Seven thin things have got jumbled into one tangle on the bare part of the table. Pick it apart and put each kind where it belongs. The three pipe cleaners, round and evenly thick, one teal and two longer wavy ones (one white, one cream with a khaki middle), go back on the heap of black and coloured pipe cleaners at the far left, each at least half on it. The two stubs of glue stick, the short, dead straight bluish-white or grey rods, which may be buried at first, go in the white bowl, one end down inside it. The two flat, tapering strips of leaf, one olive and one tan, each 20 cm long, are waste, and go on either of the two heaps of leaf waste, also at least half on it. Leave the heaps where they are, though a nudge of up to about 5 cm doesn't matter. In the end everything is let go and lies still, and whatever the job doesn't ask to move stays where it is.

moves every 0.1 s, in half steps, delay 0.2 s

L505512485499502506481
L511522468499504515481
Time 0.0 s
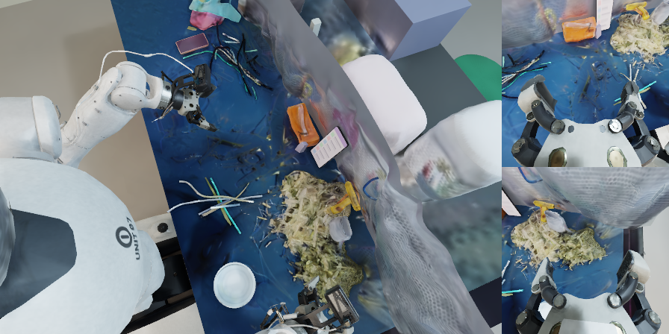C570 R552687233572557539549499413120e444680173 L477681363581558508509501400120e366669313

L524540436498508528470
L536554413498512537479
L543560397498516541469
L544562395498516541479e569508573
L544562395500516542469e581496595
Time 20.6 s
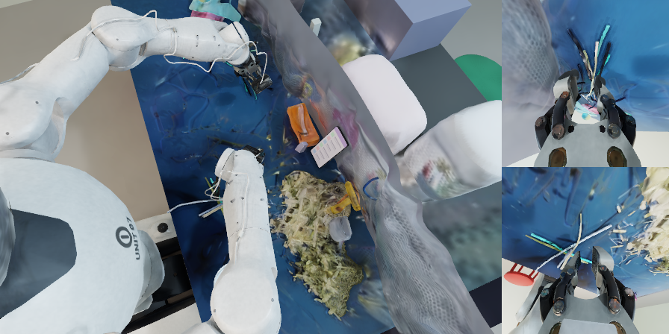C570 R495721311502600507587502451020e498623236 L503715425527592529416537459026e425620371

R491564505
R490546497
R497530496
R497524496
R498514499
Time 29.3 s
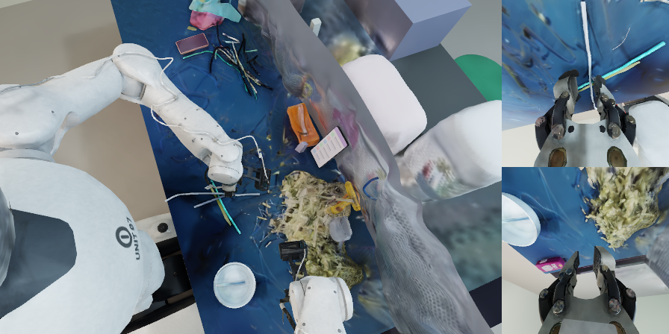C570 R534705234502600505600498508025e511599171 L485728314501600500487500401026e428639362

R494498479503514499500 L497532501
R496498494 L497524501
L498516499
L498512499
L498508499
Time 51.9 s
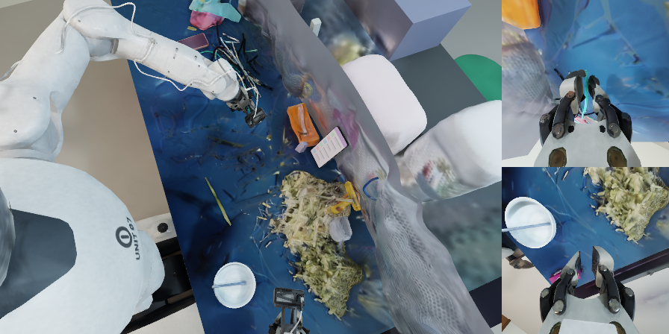C570 R524705221504591542600500490020e494594144 L500719394536591521422541454005e412617375

L507512637
L505520631
L498536595
L496546558
L497546521
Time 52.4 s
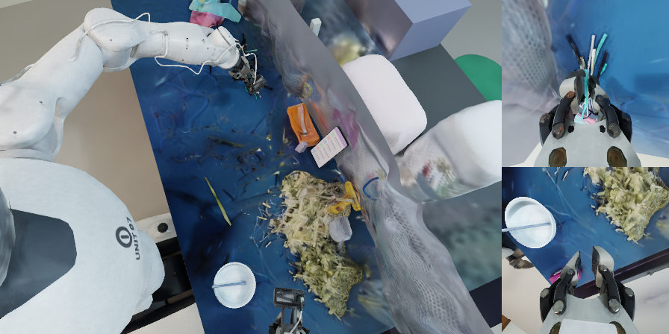C570 R524705221504591542600500490020e494594144 L502721427540589523424546455005e420624372

L494534508
L495518502500500500522
L498508499500500500522
L498504499499500502516
hold
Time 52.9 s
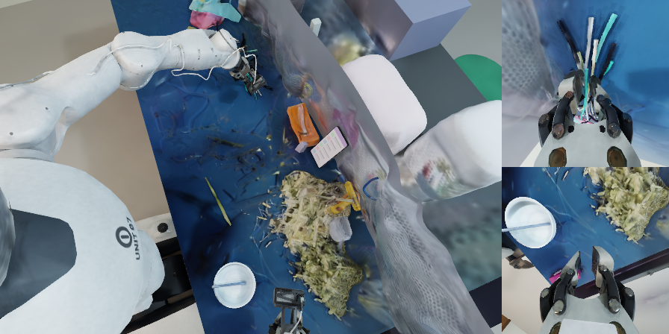C570 R524705221504591542600500490020e494594144 L501729432539589524424546454016e429632365

hold
hold
hold
hold
hold
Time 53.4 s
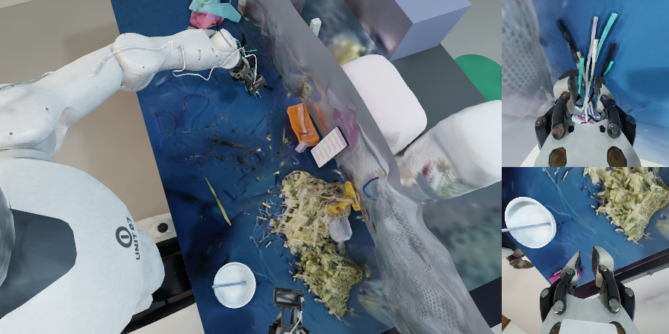C570 R524705221504591542600500490020e494594144 L501729432539589524424546454025e430632365

hold
hold
hold
R489504517498496499506 L496486498
R478506536496492500506 L495472497
R452512568490486502500 L498442499
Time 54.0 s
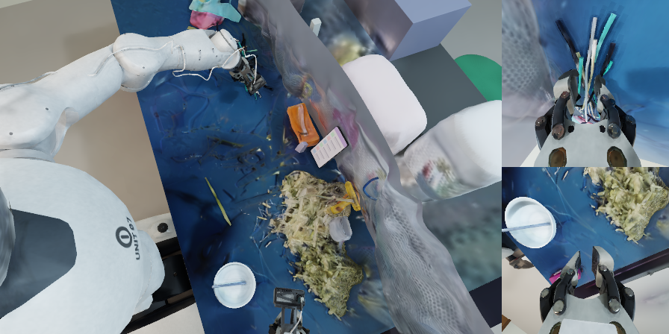C570 R524705222504591542600500490021e495593146 L501729431538589524423545454025e429631366

R436520591486480502500 L502422496
R424522607484474501500 L505430498
R423524609482474500500e558526619 L508450497
R422524611484474501500e545538622 L507476499
R425524613487476500500 L506488501
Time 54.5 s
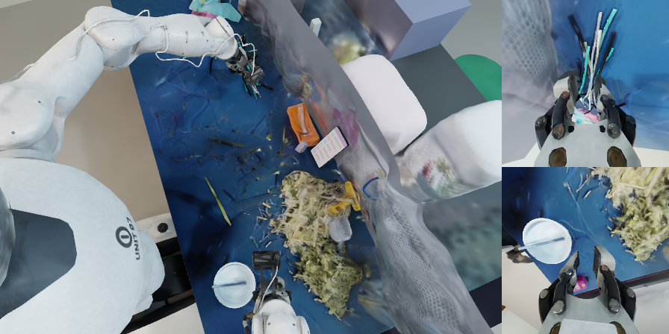C570 R512709242499595531600499504025e507592168 L499716431538589524423545454025e420622373

R426522611486474497500 L504494502
R426522611484474497500 L504494502
R427522614484476497500e491552638 L504494502
R429522614485476495500e477560629 L502496501
R427524614487476496500
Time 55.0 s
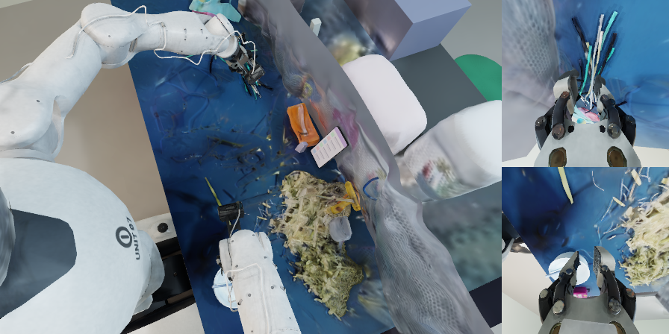C570 R494714269496599516597500526025e512600203 L500715431538589524423545454025e419620373

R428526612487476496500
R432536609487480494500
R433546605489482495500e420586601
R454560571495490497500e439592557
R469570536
